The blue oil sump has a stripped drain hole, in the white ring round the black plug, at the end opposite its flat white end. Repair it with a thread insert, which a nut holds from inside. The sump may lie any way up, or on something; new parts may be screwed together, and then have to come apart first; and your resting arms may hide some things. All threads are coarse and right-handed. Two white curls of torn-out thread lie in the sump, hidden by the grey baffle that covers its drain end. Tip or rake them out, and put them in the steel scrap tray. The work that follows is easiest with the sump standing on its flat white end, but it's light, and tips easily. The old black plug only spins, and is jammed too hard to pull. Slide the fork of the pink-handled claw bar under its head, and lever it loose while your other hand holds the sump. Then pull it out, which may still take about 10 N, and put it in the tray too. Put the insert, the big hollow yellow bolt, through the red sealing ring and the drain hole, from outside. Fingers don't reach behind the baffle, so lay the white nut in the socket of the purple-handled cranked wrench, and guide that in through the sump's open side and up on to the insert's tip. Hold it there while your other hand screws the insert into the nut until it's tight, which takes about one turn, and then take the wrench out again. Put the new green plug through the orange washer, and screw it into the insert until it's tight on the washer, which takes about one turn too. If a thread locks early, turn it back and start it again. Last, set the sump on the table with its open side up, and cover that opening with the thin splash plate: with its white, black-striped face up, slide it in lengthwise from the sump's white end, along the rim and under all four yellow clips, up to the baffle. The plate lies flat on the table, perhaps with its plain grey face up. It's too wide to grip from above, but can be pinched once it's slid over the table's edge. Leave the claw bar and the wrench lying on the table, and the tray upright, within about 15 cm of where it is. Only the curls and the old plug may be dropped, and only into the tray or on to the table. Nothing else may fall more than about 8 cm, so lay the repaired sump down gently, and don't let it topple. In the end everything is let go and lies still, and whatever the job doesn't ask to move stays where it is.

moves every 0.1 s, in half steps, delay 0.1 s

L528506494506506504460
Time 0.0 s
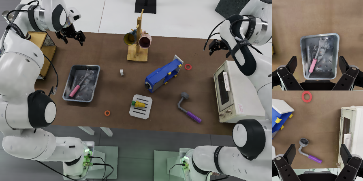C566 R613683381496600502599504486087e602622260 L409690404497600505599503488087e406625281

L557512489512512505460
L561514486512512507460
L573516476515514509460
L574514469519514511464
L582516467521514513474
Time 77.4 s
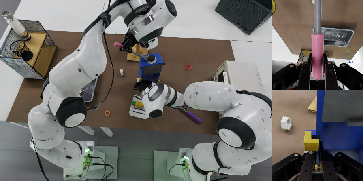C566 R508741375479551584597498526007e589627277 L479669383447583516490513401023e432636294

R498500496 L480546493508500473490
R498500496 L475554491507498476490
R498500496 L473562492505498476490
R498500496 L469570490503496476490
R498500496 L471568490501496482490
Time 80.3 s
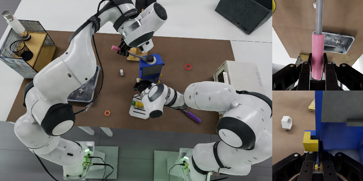C566 R507742374478551583597499526007e589627277 L478671380447583519493518402023e427631289

L491470509499496518490
L465478510499498510490
L442478509
L418466509
L400456506
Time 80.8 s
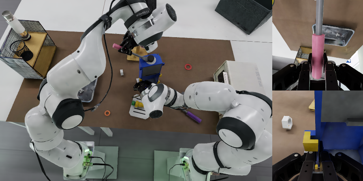C566 R507742374478551583597499526007e589627277 L477669382441579517494517402023e431635294

L389464519502502498490
R502498504 L390480529503504490490
R504498504 L407494524501506488490
R504498504 L407512526501506486490
R504498504 L409524528501506486490
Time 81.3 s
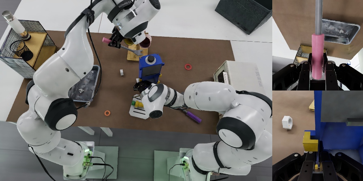C566 R507742374478551583597500526007e589627277 L463666389446583516497517402023e424631291

R504498504 L406534532501506484490
R504498504 L421526519501504488490
R504498504 L423534515501504488490
R504498504 L427542512503504488490
R502498504 L423554517503506486490
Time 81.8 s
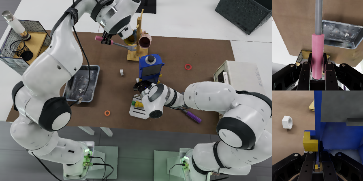C566 R507742374478551583597500526007e589627277 L453673397454587517498518402023e419629288

R502498504 L430542506501504490490
R502498504 L428548506501504488490
R502498504 L430552506501504488490
R502498504 L426562510503504486490
R502498504 L434548502501504490490
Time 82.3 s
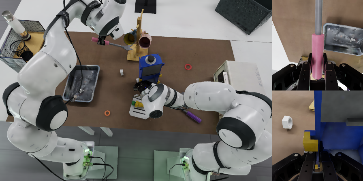C566 R507742374478551583597500526007e589627277 L445683404462591517499518402023e415628287

R502498504 L432550502501502488490
L434552504503502488490
L428560508503504484490
L438546500503504488490
L434548500501502488490
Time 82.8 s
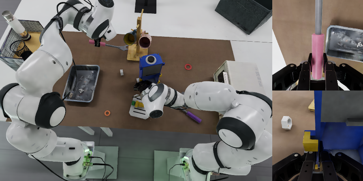C566 R507742374478551583597500525007e589627277 L437695410469594517500518402023e413627287

L434550502503502488490
L432560508503502486490
L442548504501502488490
L442556504501502488490
L444562507501502486490
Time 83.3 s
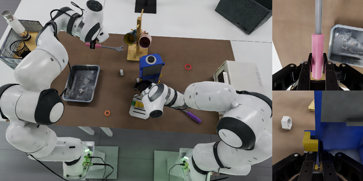C566 R507742374478551583597500525007e589627277 L429705414475595517501518402023e410628289

L441572512503502484490
L448556505501500488490
L446560505501500488490
L450562507503500488490
L448572509503502488490
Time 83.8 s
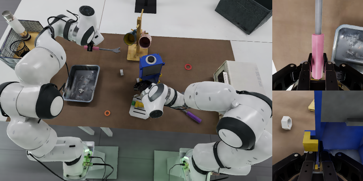C566 R507742374478551583597500525007e589627277 L424718419481597517502517402023e408630293

L454556503503502490490
L452560501501500490490
L452562503503500488490
L448570505503500488490
L454554501503500490490
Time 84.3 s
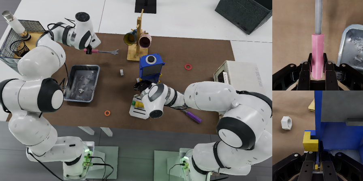C566 R507741374478551583597500525007e589627277 L419731423487598516503517401023e406633299

L452558501503500490490
L454562505503500490490
L452566505503500488490
L456550501503500490490
L460546496504500492490
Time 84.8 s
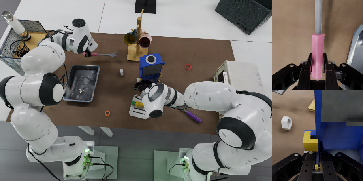C566 R507741374478551583597500525007e589627277 L414745426492598516503516401023e403637305

L466538494504500494490
L469532492504500494490
L471528490504500496490
L471522488
L471516488
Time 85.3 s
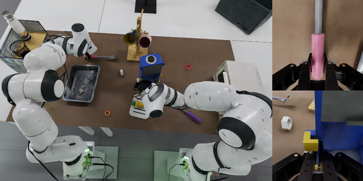C566 R507741374478551583597500525007e589627277 L413754427494599515503516401023e402640310

L473510486
L473506486
L471506486
L471506484
L471504484
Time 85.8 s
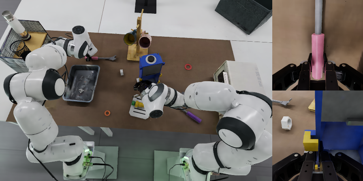C566 R507741374478551583597499525007e589627277 L413758428495599515503516401023e401641312

L471498484
L471492484
L471490484
L471490484
L473490480
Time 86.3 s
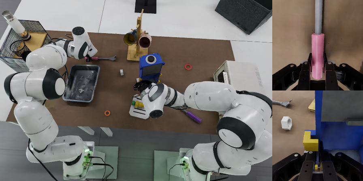C566 R507741374478551583597499525007e589627277 L412759429495598517504517402023e401642312

L479490477
L489492479
L497494484
L503496490
L506500498
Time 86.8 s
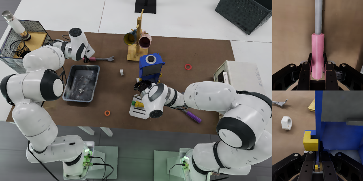C566 R507741374478551583597499525007e589627277 L409757426494598518504518402023e400640309

L504502502
L504504504
L504504506
L504504506
L504504506
L502504506
L502504506
L502504506
L502504506
L502502506
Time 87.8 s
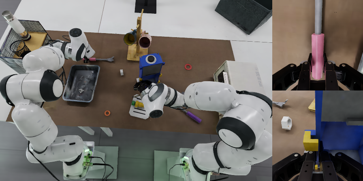C566 R507741374478551583597499525007e589627277 L409758425494598517503518402023e400639309

L500500506
L500500506
L500498506
hold
hold
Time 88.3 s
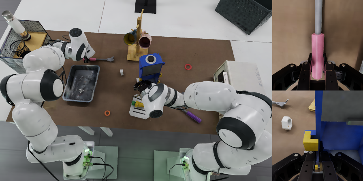C566 R507741374478551583597499525007e589627277 L409758426494598518504518402023e400640309

hold
hold
hold
hold
L500500496500500500516
L500500496500500500516
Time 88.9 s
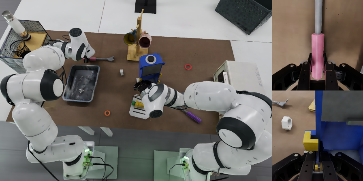C566 R507741374478551583597499525007e589627277 L409758426495598518504518402023e400640310

L500500496500500500516
L500500496500500500510
hold
hold
hold
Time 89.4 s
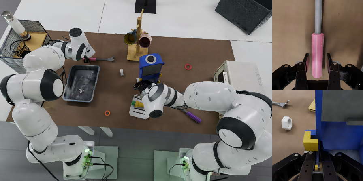C566 R507741374478551583597499525007e589627277 L410757426495598518504518402039e401639308

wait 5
L502468492
L503436488
L523404479498492498500
L540382466496486498500
L567380456496478498500
L589386453496468496500
L603398450496464496500
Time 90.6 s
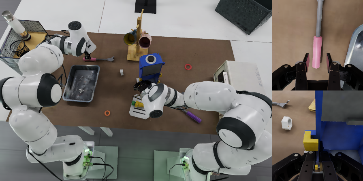C566 R507741374478551583597499525007e589627277 L418740422496599517511517402039e404634301

L609406447494460494500
L607410449494458494500
L605410454494458494500
L606408458496456496500
L606410460496456496500
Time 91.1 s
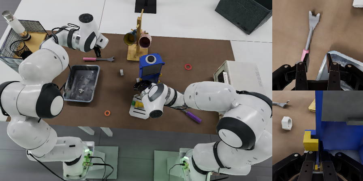C566 R507741374478551583597499525007e589627277 L440723412497599513534513407039e409629292

L608410459496456496500
L610412459494456494500
L600422466494458496500
L589432473496462496500
L581440477496464496500
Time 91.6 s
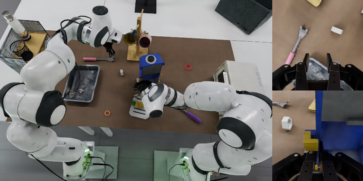C566 R507741374478551583597499525007e589627277 L461709403497600510554510417039e413628288

L577446479496466496500
L577448479496466496500
L581448481494466498500
L583450483494466498500
L587454485494466496500
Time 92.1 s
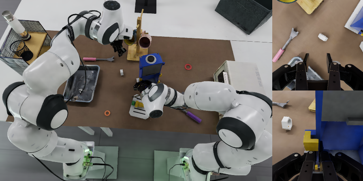C566 R507741374478551584597499525007e589627277 L475699396498600507568507427039e416628288

L587456489496466496500
L587458489496466498500
L587458489494464498500
L587458489494464498500
L588460491496464498500
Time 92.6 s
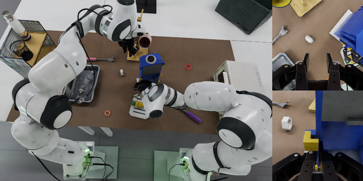C566 R507741374478551584597499525007e589627277 L491691389499600504580503440039e421630291

L588462493496464500500
L588462493496464500500
L588462495496466500500
L582466499498466500500
L572472504498470502500
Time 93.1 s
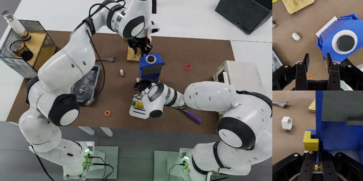C566 R507741374478551584597499525007e589627277 L507684383500600500589500455039e427634295

L560478506498472502500
L543484513498478502500
L535496516500480502500
L529504518500482502500
L525510517502484502500
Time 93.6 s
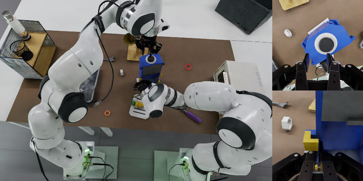C566 R507741374478551584597499525007e589627277 L516681380501600498593499464039e433639299

L523510515502484502500
L521510513502486504500
L519508513502486504500
L519508513502486504500
L517508515502486502500
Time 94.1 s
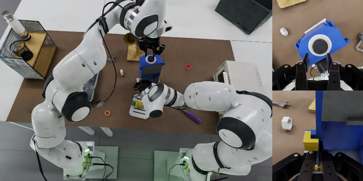C566 R507741374478551584597499525007e589627277 L520683379501600497595498468039e435641301

L511506517502488502500
L505504520504490504500
L503502520504492504500
L501500518504492504500
L501500518504492504500
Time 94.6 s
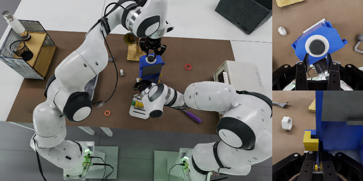C566 R507741374478551584597499525007e589627277 L521683379501600497595498469039e436642301

L501500518504492504500
L501502516502494502500
L503502512
L500502508
L500500504
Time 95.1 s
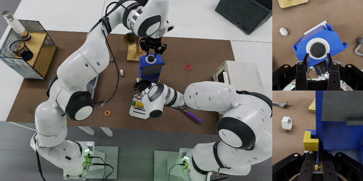C566 R507741374478551584597499525007e589627277 L521684381500600498596500473039e437643302

hold
L498496498
L498498498
hold
hold
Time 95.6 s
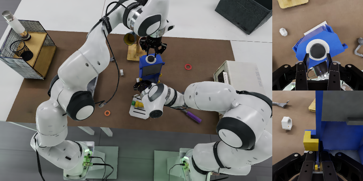C566 R507741374478551584597499525007e589627277 L521683381500600498596499473039e438644303

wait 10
L498500498500500500518
L498500498500500500518
L498500498500500500517
L498498498500500500507
hold
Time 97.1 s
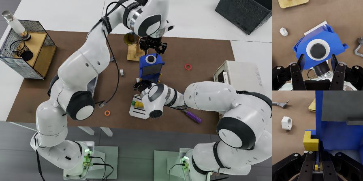C566 R507741374478551584597499525007e589627277 L521684381500600498596500473058e438644303

hold
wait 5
L502512500496506500500
L502522500490512501500
L502530500490512501500
L504534502490510501500
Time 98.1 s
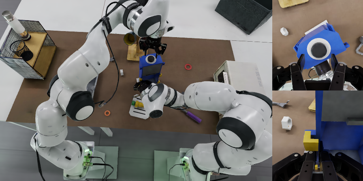C566 R507741374478551584597499525007e589627277 L520685381498600497595501470058e437644303

L506532502492506498500
L506528502494504498500
L506524500496504498500
L508524502
L510522503
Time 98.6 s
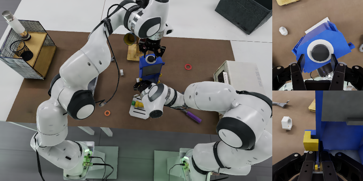C566 R507741374478551584597499525007e589627277 L519690380497600494595501468058e438645304

L510516503
L510508503
L508502502
L508500502
L508500502
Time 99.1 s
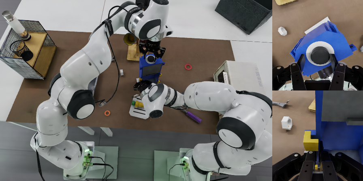C566 R507741374478551584597499525007e589627277 L520692380497600494595501468058e437645304

L506500502
L504500500
hold
hold
hold
